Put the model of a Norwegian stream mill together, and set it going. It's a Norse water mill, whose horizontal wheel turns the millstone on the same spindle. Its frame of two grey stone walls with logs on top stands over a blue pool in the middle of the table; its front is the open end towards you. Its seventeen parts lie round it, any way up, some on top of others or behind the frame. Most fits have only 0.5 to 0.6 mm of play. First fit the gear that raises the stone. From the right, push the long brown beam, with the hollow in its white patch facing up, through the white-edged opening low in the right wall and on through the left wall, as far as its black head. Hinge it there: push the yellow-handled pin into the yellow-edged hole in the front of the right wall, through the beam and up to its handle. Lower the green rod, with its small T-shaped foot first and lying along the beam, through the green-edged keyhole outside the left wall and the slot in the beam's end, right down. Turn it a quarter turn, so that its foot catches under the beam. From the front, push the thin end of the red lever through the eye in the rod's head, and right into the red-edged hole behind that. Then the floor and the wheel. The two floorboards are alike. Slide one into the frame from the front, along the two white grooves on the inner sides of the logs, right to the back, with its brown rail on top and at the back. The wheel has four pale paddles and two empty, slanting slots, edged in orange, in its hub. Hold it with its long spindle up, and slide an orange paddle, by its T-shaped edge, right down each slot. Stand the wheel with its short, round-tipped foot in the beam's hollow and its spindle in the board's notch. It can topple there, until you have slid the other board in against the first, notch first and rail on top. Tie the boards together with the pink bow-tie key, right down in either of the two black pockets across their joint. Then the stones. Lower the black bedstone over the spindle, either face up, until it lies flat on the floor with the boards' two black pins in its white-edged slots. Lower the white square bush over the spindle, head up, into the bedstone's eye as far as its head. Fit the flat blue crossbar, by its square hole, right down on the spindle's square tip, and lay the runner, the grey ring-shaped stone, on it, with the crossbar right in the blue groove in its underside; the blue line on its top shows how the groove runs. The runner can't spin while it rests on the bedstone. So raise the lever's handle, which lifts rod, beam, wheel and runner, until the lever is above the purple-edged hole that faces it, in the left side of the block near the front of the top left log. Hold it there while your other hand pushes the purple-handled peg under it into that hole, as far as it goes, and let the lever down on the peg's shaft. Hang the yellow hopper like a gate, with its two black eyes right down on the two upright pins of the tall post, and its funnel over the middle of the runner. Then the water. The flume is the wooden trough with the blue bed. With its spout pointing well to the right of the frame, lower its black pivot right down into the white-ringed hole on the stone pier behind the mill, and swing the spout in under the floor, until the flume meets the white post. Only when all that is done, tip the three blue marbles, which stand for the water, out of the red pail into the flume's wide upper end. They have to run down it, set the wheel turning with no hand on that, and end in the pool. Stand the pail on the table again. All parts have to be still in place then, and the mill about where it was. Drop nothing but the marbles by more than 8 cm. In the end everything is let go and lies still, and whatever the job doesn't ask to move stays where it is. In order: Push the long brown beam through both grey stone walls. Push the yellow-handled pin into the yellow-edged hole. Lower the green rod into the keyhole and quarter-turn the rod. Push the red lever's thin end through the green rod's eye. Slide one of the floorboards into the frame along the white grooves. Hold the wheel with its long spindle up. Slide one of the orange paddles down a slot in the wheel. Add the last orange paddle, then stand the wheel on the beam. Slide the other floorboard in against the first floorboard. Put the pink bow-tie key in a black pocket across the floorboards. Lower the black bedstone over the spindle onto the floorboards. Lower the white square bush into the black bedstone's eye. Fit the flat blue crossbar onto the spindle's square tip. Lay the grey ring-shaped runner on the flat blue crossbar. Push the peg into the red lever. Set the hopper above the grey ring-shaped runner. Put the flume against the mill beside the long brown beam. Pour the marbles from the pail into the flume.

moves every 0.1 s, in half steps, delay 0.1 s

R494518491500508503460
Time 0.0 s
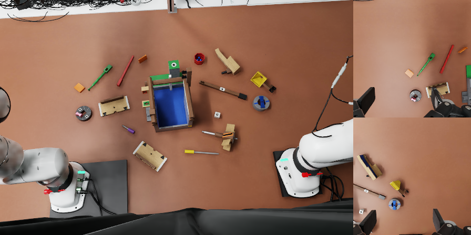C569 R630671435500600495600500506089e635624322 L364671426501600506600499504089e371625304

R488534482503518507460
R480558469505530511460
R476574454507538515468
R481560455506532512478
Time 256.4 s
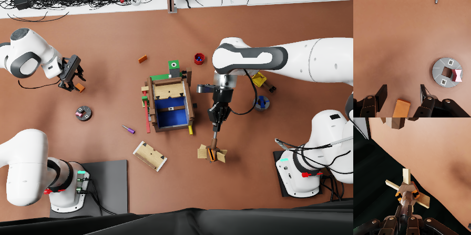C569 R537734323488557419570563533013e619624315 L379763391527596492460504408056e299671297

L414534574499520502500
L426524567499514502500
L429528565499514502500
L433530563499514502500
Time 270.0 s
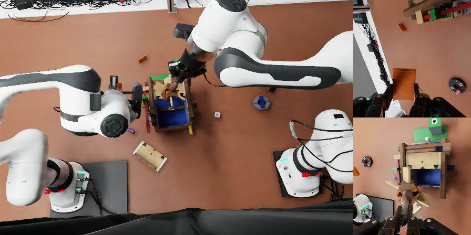C569 R499686354466594496593534513013e632622311 L436706358473569568487567427037e341628285

L560454459517484507490
L567450454520482507490
L556458459515486506490
L562460458515486506490
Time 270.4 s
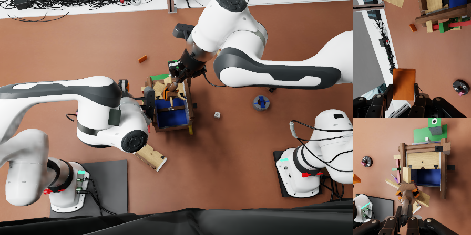C569 R499686354466594496593534513013e632622311 L446700354469560574489575435037e353625285

L563460459515484506490
L570454456518482505490
L559464461514484505490
L565468463515486506490
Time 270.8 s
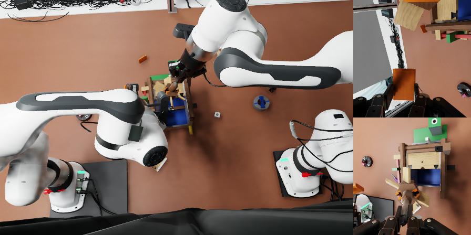C569 R499686354466594496593534513013e632622311 L455694350465551578492582443037e366623284

L572468468518486505490
L581464469521484505490
L564470475517488504490
R504502498 L565482487517488504490
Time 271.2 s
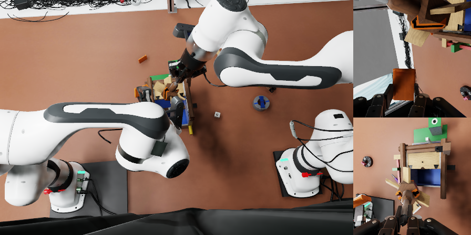C569 R499686354466594496593534513013e633622311 L466690346461543581494587451037e380623283

R504502498 L560490498517488504490
R503502500 L558494504515490506490
L540494502511492505490
L533498501507492505490
